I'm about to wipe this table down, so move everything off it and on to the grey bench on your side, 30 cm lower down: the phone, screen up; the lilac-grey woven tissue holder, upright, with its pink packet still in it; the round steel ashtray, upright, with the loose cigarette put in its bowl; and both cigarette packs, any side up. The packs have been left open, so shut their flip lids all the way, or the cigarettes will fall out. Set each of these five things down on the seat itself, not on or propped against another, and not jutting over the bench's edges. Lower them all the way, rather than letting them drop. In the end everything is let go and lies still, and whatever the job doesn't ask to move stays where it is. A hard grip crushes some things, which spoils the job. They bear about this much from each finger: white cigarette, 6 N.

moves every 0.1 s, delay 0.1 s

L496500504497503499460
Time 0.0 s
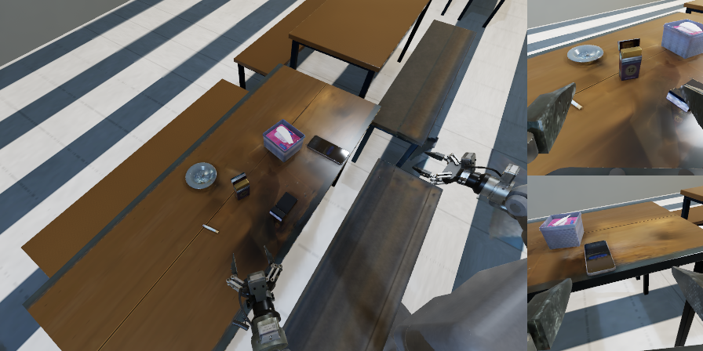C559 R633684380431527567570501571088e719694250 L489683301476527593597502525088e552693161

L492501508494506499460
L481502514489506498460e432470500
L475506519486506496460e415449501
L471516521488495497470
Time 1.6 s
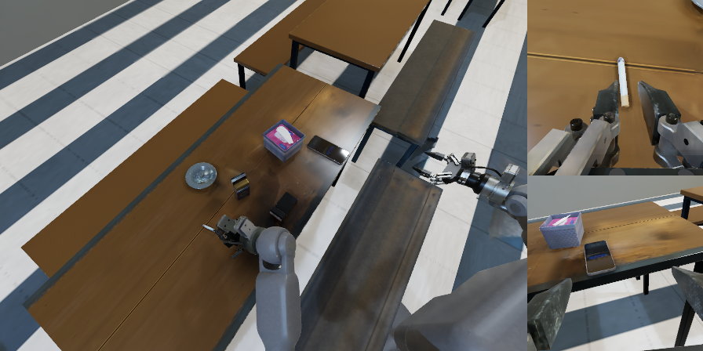C559 R633684380431527567570501571088e719694250 L456717328432564536547499588019e510697215

L498504504
hold
hold
hold
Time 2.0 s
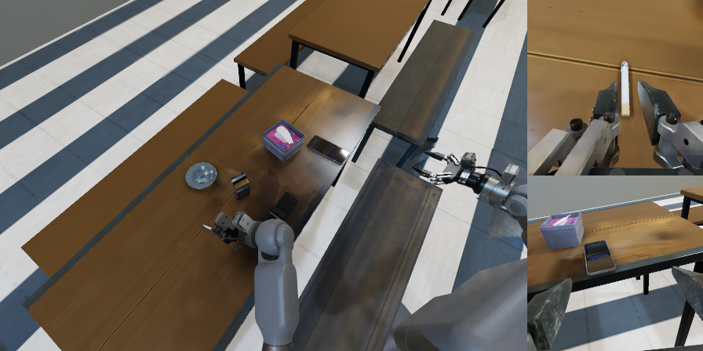C559 R633684380431527567570501571088e719694250 L455719330431564533543500590019e508696219

L498504501
L495508502
L492515503e490490498
L490519504e488488498
L492516502
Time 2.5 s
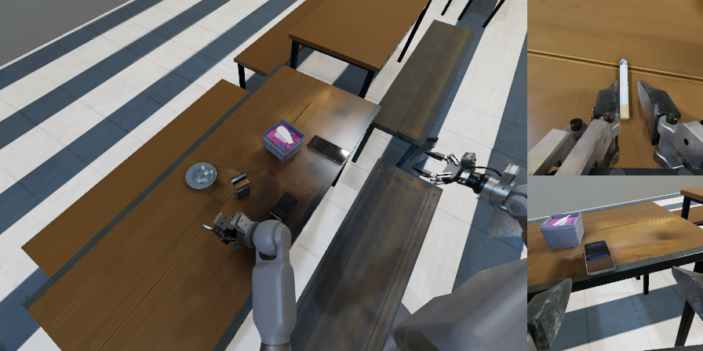C559 R633684380431527567570501571088e719694250 L453723331431564533543500590019e507695218

L497513501
L499509500
L500508499e495494498
L501505499499500500489e494494499
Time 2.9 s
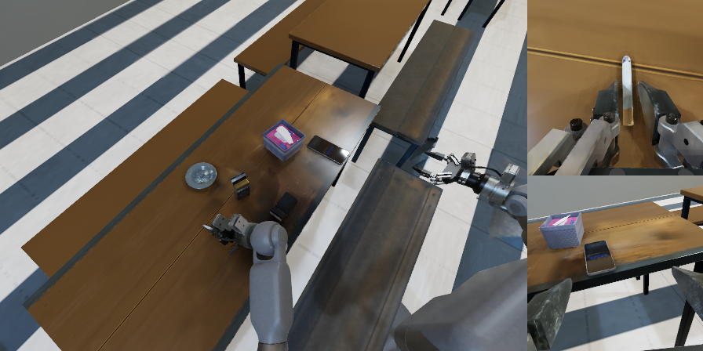C559 R633684380431527567570501571088e719694250 L451727332431564533543500590019e506693218

L499501500499500500489
L500501500500500500492
hold
hold
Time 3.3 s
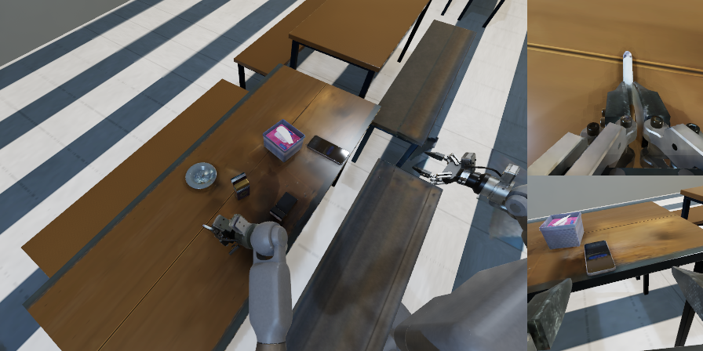C559 R633684380431527567570501571088e719694250 L451728332431564533543500590007e504692218

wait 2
L500497500
L500493500
L500484500
L499476501
L498476502e489487503
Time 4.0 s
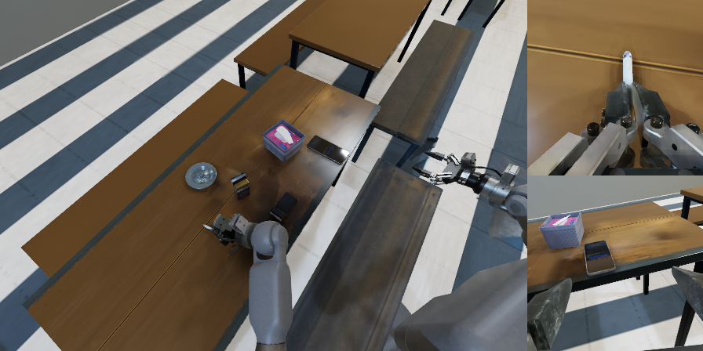C559 R633684380431527567570501571088e719694250 L452725331431565532543501590007e504691218

L498482502e488486501
L498489501
L501495502
L500498500
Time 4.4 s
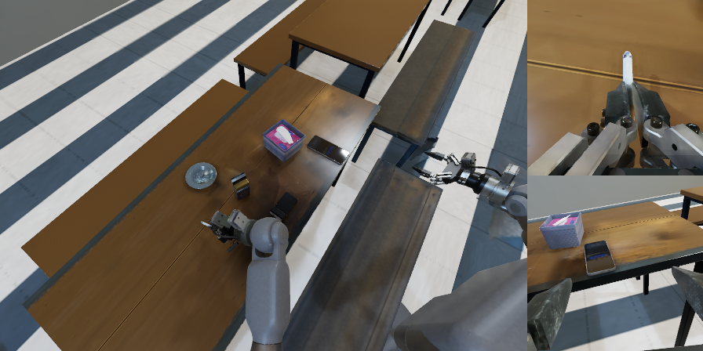C559 R633684380431527567570501571088e719694250 L451720331431564532543501590007e501687219

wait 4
R493502499500497498500 L497490513500504500500
R486504497501494497500 L493481524500507500500
R469508494501488494492e530478533 L486480541500511500500
R456512491501483491492e539470552 L484486554500514500500e483475527
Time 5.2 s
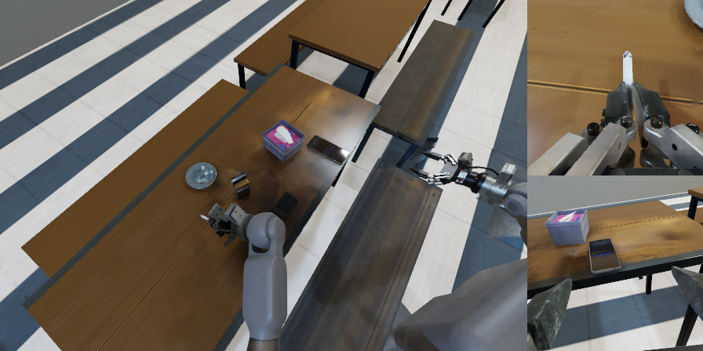C559 R629684379428528563566498575088e722692255 L450715338434564538550501587007e499685222

R448517488502479487494 L480494559500515500500e483472530
R445517489503478487500 L477498558499515501500
R444516489503478488500e518460587 L477502558499514500500
R444516489502478488500e511448594 L479503559499514500500
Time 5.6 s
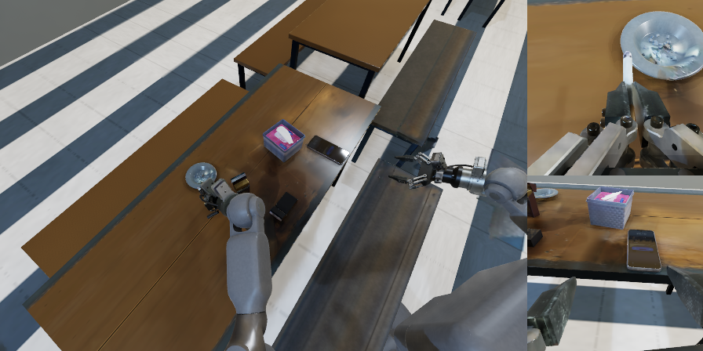C559 R608690375418539543541488590081e733681281 L444712364444564553569500572007e494676235

R446518489503477486500 L477503555499513500500e495467543
R446516491503478486500 L478506553499513500500e498464545
R446514492503478487500 L480514530498507501500
R442512491504477488500e442514568 L487525508
